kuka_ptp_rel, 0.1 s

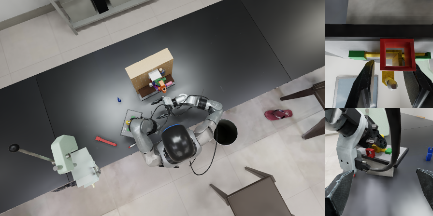R joints -39 -54 44 -17 62 7 37, 237 24 130, 5 99 -12, 99 -7 -12, 82. L joints -143 24 -131 -51 -74 71 -12, 235 181 102, 44 56 -70, -79 61 0, 33. Camera 17 69 1189, 20 -8 -98, -41 -91 -1

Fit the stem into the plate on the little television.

L: PTP_REL {A1 -2.30, A2 0.90, A3 -0.42, A4 -0.89, A5 1.93, A6 -1.14, A7 -2.94}
L: GRIP(32.9)
